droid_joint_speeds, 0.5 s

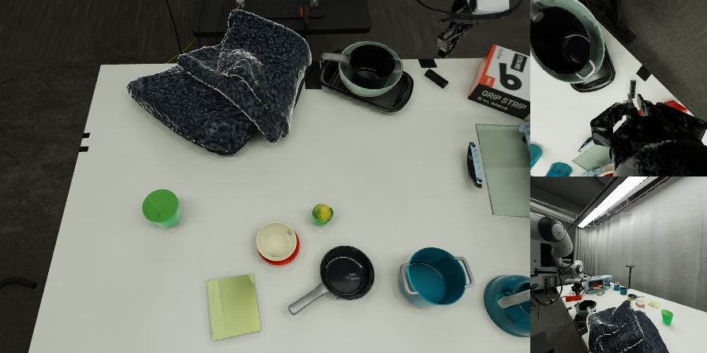R joints 17 21 27 -116 -13 134 12, 434 411 117, 0 -1 -100, -65 76 0, 17. Camera 1139 -56 821, -45 0 -89, 2 100 -1

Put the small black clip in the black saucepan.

[0.06, 0.10, -0.02, 0.12, -0.04, -0.04, 0.05, 0.81]
